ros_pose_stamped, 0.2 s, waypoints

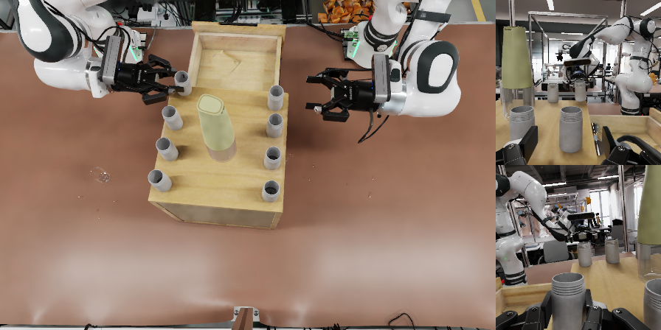R 382 -155 384, 5 99 -9, 99 -6 -10, 40. L 427 175 396, -9 -100 0, -100 9 0, 75. Camera 854 37 1046, -34 -2 -94, 0 100 -2
right_pose: {position: {x: 0.3815, y: -0.1552, z: 0.3838}, orientation: {x: -0.561, y: -0.480, z: -0.465, w: 0.490}}
right_gripper: {position: 0.0398}
left_pose: {position: {x: 0.4269, y: 0.1754, z: 0.3964}, orientation: {x: 0.476, y: -0.521, z: 0.476, w: 0.525}}
left_gripper: {position: 0.0754}

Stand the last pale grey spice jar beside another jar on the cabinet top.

right_pose: {position: {x: 0.3916, y: -0.1649, z: 0.3966}, orientation: {x: -0.531, y: -0.474, z: -0.512, w: 0.480}}
right_gripper: {position: 0.0000}
left_pose: {position: {x: 0.4266, y: 0.1754, z: 0.3960}, orientation: {x: 0.476, y: -0.521, z: 0.475, w: 0.525}}
left_gripper: {position: 0.0760}
